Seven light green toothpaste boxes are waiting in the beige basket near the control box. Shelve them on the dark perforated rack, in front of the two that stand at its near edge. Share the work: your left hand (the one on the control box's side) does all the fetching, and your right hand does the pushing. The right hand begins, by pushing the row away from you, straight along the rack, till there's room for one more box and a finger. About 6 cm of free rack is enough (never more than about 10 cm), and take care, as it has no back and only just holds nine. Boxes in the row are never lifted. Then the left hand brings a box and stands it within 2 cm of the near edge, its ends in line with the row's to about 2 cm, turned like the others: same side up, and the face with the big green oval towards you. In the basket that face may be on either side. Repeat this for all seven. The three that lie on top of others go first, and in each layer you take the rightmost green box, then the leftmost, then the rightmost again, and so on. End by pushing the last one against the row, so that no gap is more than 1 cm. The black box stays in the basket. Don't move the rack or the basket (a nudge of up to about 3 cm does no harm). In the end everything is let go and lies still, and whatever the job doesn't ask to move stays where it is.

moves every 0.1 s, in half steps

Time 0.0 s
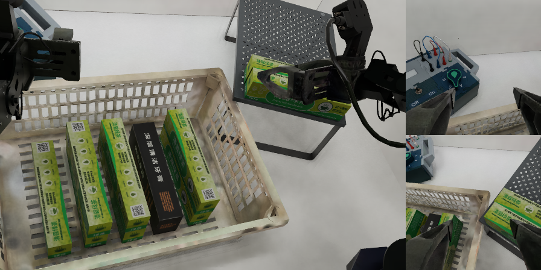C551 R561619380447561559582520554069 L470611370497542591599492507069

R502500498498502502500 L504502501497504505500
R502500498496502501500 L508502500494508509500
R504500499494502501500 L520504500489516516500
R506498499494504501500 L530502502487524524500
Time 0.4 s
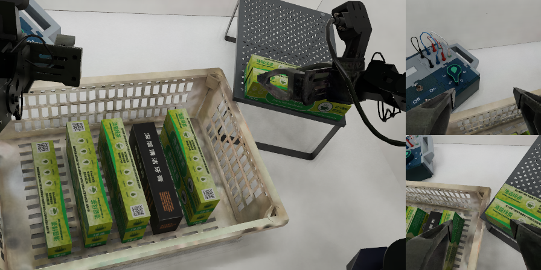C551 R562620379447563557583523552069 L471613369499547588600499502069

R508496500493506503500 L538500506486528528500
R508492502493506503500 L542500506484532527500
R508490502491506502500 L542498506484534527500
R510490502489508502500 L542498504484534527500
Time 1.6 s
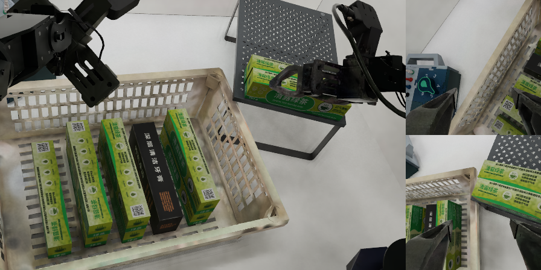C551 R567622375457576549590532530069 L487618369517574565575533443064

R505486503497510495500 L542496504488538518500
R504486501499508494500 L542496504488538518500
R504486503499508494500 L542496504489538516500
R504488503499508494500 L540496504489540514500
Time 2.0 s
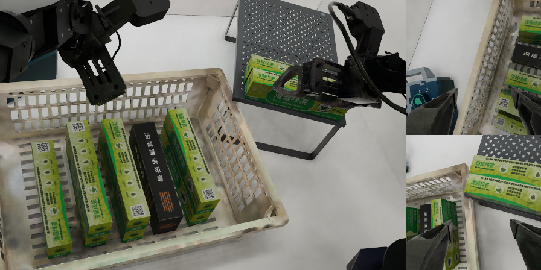C551 R570622374465580548594529520069 L493620369522583552553534423063

R504490503499510494500 L540496502487540514500
R504490503501510494500 L542494503487540512500
R504492503502508492500 L542496503489540512500
R504492503502508492500 L541496500489542512500
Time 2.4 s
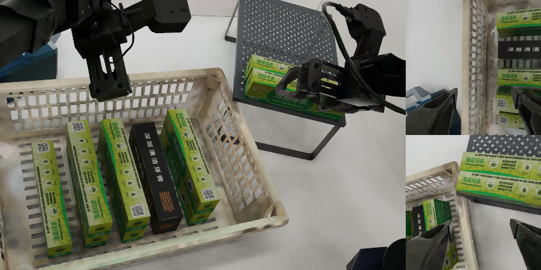C551 R571623373472583549596525513069 L499622369525589538529531409063

R504492503502508492500 L543496501490542510495
R504492503502508492500 L540494502490542508495
R504496503502508492500 L542494503490542508500
R503498505502508492500 L540494502488540508500
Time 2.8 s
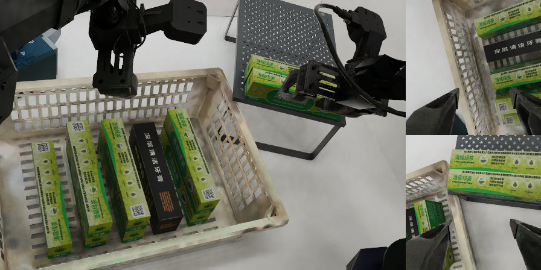C551 R573624372480585549598520506069 L504623369526593524504524403059

R503500505504506493500 L543492501489542506500
R505504505504506493500 L541492500489544504500
R504506503502506492500 L541492500491544504500
R506510501500506492500 L541492500491542502500
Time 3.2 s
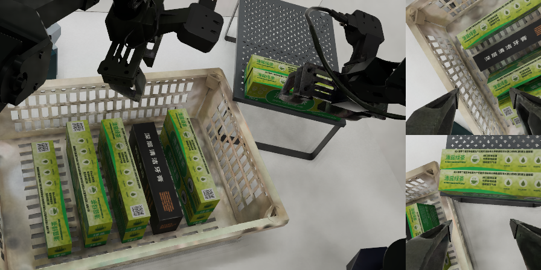C551 R575625372485585550599517501069 L509625370527596511480517403059

R506510501500506492500 L541492498489542502500
R506510501502506492500 L541492498490544500500
R506512499502504490500 L541492498490544500500
R506512499500502490500 L541492498490544498500
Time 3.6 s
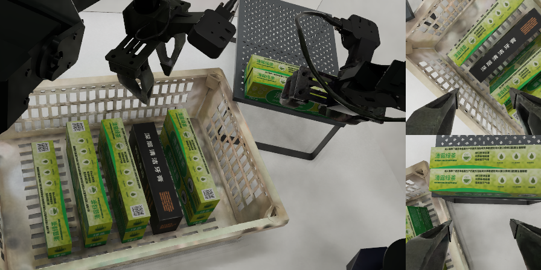C551 R576628372492586550599511496069 L515626370526597495453508412059

R506512499500502492500 L541490498490544498495
R506514501500504492500 L542490496491544496495
R504514499502504492500 L542490496491544496500
R502512500502502492500 L541490498491544494500
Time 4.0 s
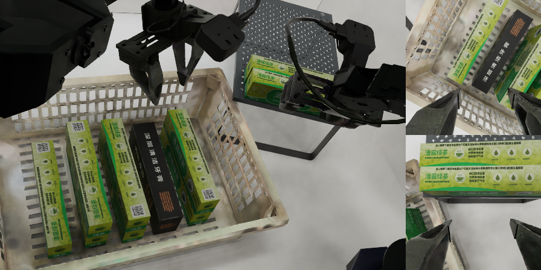C551 R577630372497587550599507493069 L520628370523596482432502427055

R504512499500502492500 L540490496489544494500
R504510499499502494500 L540488496489544492500
R504508501501502494500 L540490494489544492500
R502508500501500494500 L540492496489544492500
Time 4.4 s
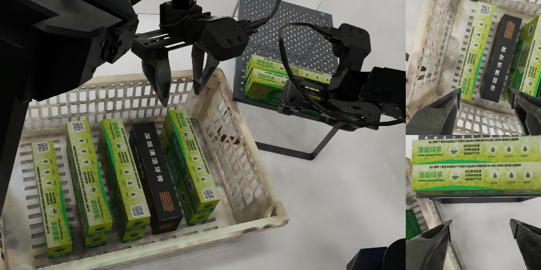C551 R578632372501587549600504491069 L525630370519593468415500447055

R502508498501500494500 L540502492489542492500
R502506500 L540512492487540491500
R502506498501500496500 L531518490493526493500
L520518492497512495500
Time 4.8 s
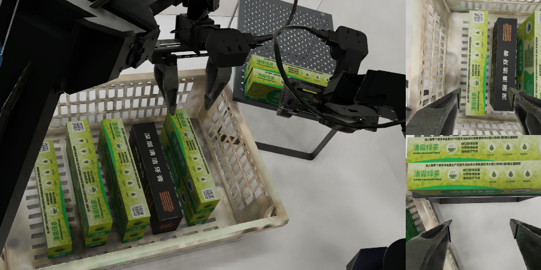C551 R578633372503587549599502490069 L530636369515590459407499464055

L514512493501504496500
L510510492
L510506490
R500500500 L510504490
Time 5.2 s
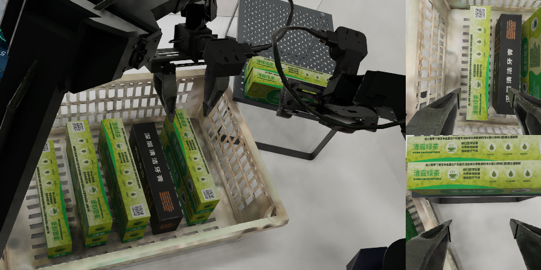C551 R578633372504587550600501490069 L530639369516590459407499464055

R500502500 L510502490
L510502490
L510500490
L510498490
